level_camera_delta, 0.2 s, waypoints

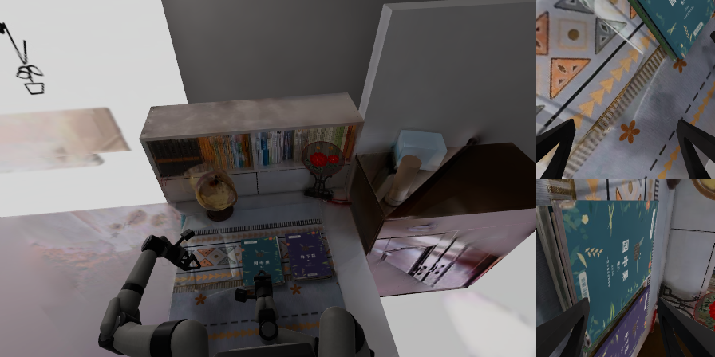R -53 1114 513, -11 50 86, -4 -86 50, 61. L -337 1063 561, 58 82 3, 67 -45 -59, 89. Camera 1204, -2 71 70, 100 3 0

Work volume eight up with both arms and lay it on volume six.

R511509476500501498501 L500500500500500500499
